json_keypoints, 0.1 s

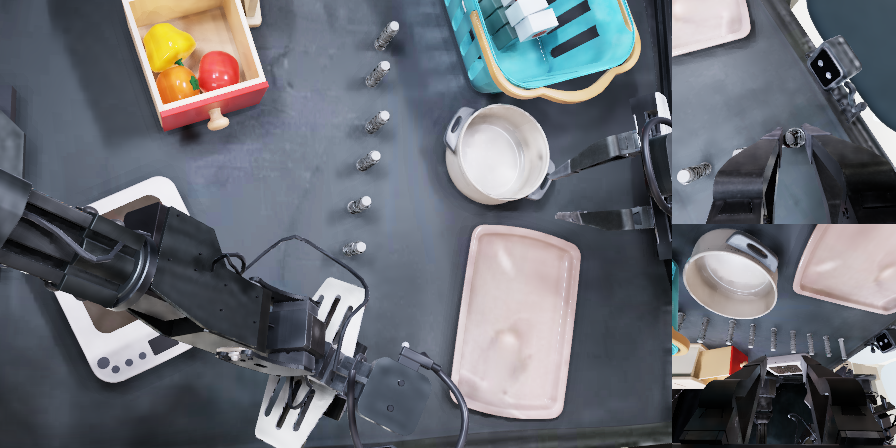R -34 -164 149, -7 65 -76, -99 -11 0, 33. L -219 52 91, -35 -55 -76, -88 47 8, 13. Camera -120 202 715, 10 -22 -97, -3 -97 22
{"right": {"points": [-25.9, -241.9, 239.7, -7.8, -161.5, 148.6, -60.7, -167.3, 148.5]}, "left": {"points": [-176.9, 117.7, 182.4, -233.8, 59.8, 92.6, -204.9, 44.5, 90.1]}}

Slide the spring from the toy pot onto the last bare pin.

{"right": {"points": [-25.7, -242.0, 239.7, -7.5, -161.5, 148.5, -61.0, -167.6, 148.4]}, "left": {"points": [-176.9, 118.2, 179.2, -228.2, 57.4, 88.8, -210.5, 48.0, 87.3]}}
